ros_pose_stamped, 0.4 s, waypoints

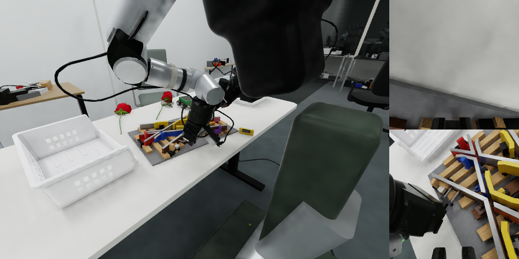R 173 -66 143, 25 79 -56, 73 -53 -43, 16. L 164 69 47, 25 6 -97, -22 97 0, 14. Camera -295 509 447, 62 -62 -48, -70 -71 0
right_pose: {position: {x: 0.1732, y: -0.0658, z: 0.1428}, orientation: {x: -0.826, y: -0.313, z: -0.289, w: 0.368}}
right_gripper: {position: 0.0164}
left_pose: {position: {x: 0.1636, y: 0.0693, z: 0.0470}, orientation: {x: -0.111, y: 0.985, z: 0.016, w: 0.131}}
left_gripper: {position: 0.0138}

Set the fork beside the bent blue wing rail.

right_pose: {position: {x: 0.1735, y: -0.0676, z: 0.1421}, orientation: {x: -0.824, y: -0.314, z: -0.293, w: 0.369}}
right_gripper: {position: 0.0160}
left_pose: {position: {x: 0.1633, y: 0.0685, z: 0.0430}, orientation: {x: -0.110, y: 0.985, z: 0.014, w: 0.130}}
left_gripper: {position: 0.0000}
